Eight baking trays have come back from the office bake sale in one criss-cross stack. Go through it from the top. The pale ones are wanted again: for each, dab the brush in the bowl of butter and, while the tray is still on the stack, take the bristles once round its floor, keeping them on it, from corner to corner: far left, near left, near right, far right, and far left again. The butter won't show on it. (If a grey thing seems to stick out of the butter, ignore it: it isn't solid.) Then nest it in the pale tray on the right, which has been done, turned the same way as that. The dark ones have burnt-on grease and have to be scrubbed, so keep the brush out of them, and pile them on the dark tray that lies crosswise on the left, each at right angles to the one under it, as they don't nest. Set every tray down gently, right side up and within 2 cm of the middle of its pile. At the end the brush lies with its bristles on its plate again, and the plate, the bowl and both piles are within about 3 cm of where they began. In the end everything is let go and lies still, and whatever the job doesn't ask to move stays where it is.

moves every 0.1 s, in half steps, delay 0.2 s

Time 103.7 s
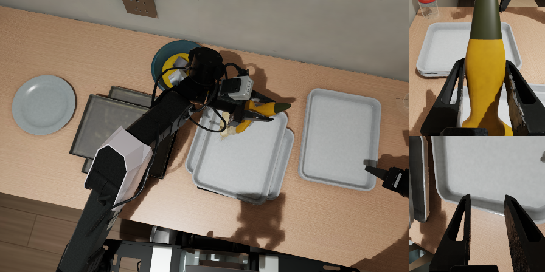C578 R603691269456578543582555485028 L540668299596517479479500402034

hold
L500516500
L500530500
L500540500
L500540502
L500528502
L498516502
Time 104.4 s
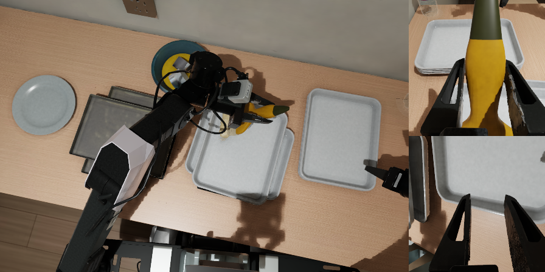C578 R603691269456578543582555485028 L541673299596517479479501402034

L493504487500498500490
L488498471500498498490
L480496449
L477494434
L474492418496502498490
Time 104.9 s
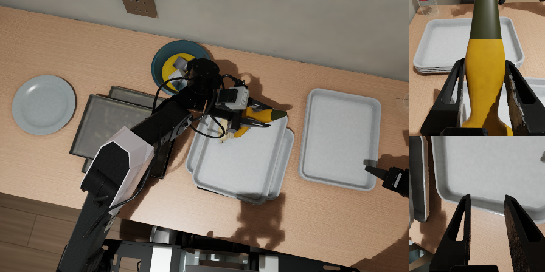C578 R603691269456578543582555485028 L539674295597516480480504402034

L473490410
L473494414
L476496422498500498490
L483498439
L488502451
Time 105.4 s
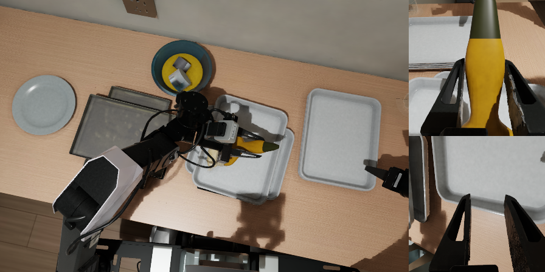C578 R603691269456578543582555485028 L533675276597515480480501402034

L510506469496502500490
L529510480
L555512480
L570512477496502500490
L586512469
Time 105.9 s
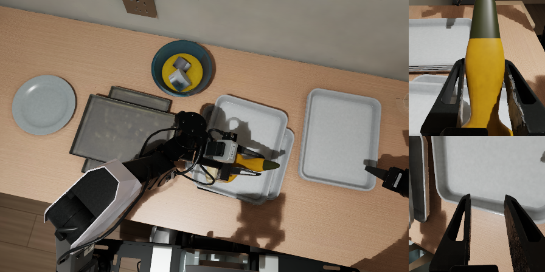C578 R603691269456578543582555485028 L537675269597514480480501402034

L594512467498502498490
L590508465
L582508468498504498490
L566508475
L553510480498502498490
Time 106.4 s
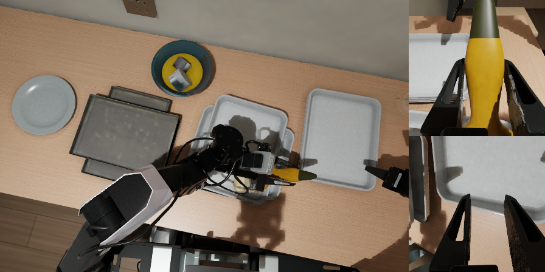C578 R603691269456578543582555485028 L556675262597512480480500402034

L534512503
L522512524
L520516551
L521520569496498502490
L525522584
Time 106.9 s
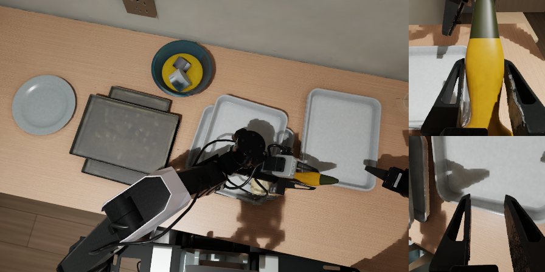C578 R603691269456578543582555485028 L565675264597510478478501402034

L525524594496498500490
L523522590
L522524583
L517514563498498500490
L512502551500498496490
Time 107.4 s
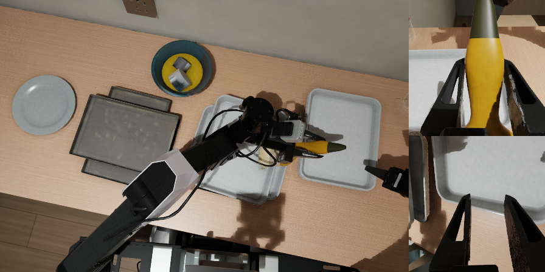C578 R603691269456578543582555485028 L570675283597509479479500402034

L489492533
L468486523502500496490
L444482522
L428480528
L412482535500496496490
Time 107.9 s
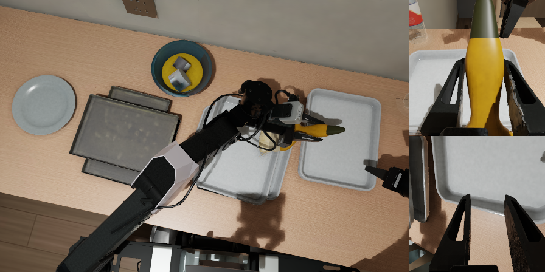C578 R603691269456578543582555485028 L567675290597506478478501402034

L403486538500496496490
L406490535
L414492533500496498490
L434494525
L449498520498498498490
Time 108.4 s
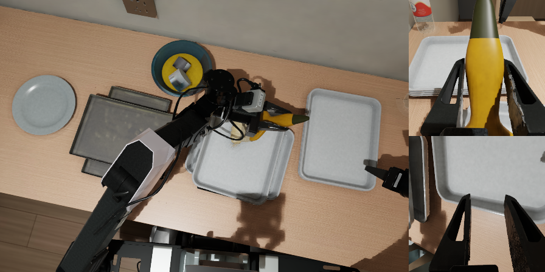C578 R603691269456578543582555485028 L547675296598504479479500402034

L473498512
L488498507
L496498502
hold
hold
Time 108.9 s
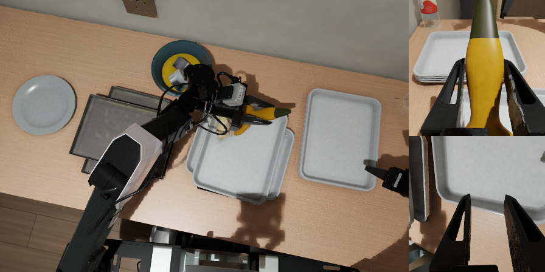C578 R603691269456578543582555485028 L541675299598503479479500402034

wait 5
R500498500 L500472500
L500446498502500500490
R480496502502502498500 L491412513504496496490
R460496501 L482392527506490494490
R420498500504502498500 L455418570505476492490
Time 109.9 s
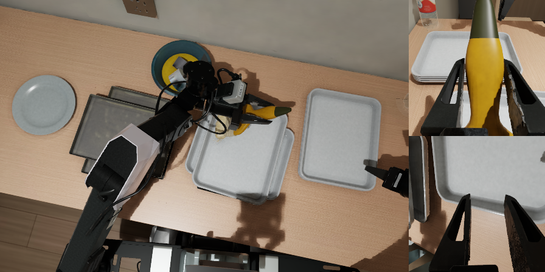C578 R602691270456579543582555482028 L540668299598504479479497402034

R396504502504506500500 L432452604505464490490
R369510498502502500500 L412482627503458490490
R361514499500500500500 L406496630501456492490
R362522503500498500500 L406506628499456492490
R368528504498498500500 L405510626499458492490
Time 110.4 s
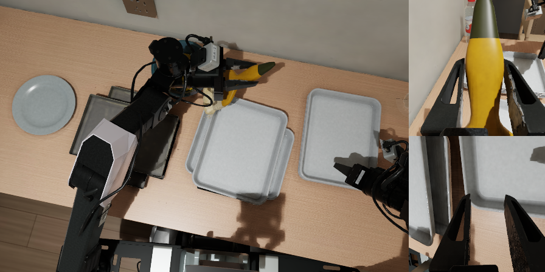C578 R578693271461580547580554475028 L525654322600496507507501400034

R386532507 L414524609502468494490
R403536512 L425538592502476494490
R435528511500498500500 L449540562500486496490
R457516509 L469536539500492500490
R480506504 L487520519
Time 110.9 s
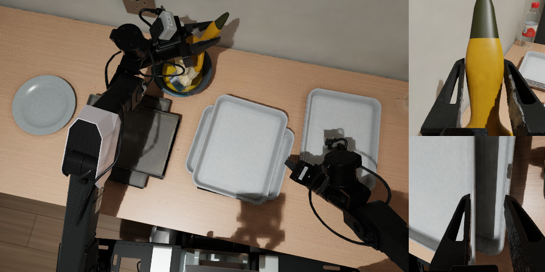C578 R553699274461579547580554475028 L505658345594490531531499405034

R492502503 L496506506
hold
hold
hold
hold
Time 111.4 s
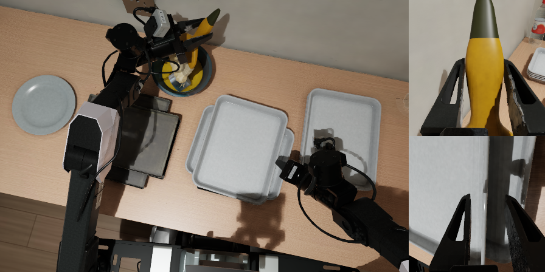C578 R551700274461580547581554475028 L504660347594490533533499406034

R494512506 L502526502
R489524513 L502552504
R485534513 L502570504
R487536511 L502578504
R489526511 L500560502
R491518511500500500500 L500542500
R494510506502500500473 L500516500
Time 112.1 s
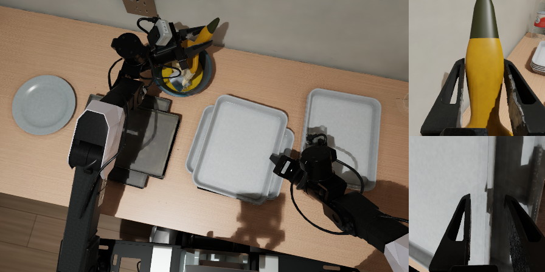C578 R548706278461579547580554475028 L504672347594490533533499406034

R496504500500500500473 L500510500500500500490
R500502498500500500486 L498494500
L498480500
R500500498 L500474500
R500498498 L500462500
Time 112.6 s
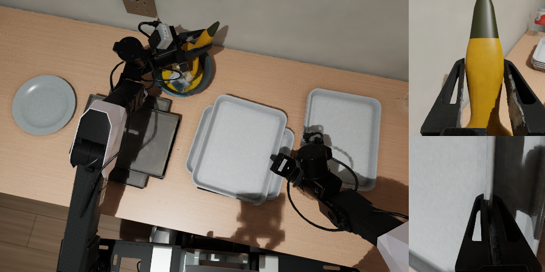C578 R547707279462579549580554475005 L504672347594490533533499406034

R500474498 L500452500
R502454498 L500448498
R526450502500498500496 L502438494506498500490
R547446514504496504496 L505430492506494500490
R588462527506498504496 L521428484504480500490
